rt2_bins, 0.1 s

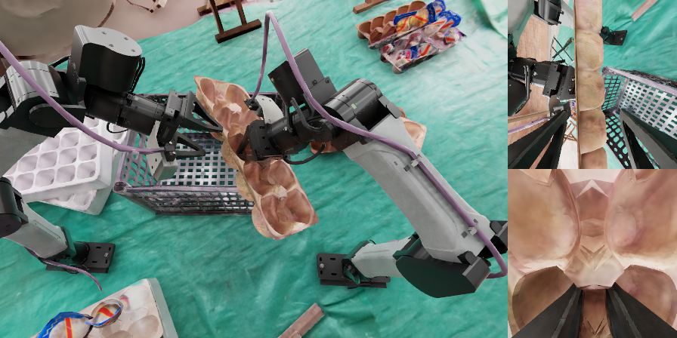R 203 -103 337, -1 68 -73, 37 -68 -64, 27. L 197 -32 396, -5 -83 -56, -26 56 -79, 67. Camera -20 -138 788, 38 4 -92, 5 -100 -2

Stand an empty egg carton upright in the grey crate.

0 128 128 128 128 128 128 186 128 126 127 128 128 128 67
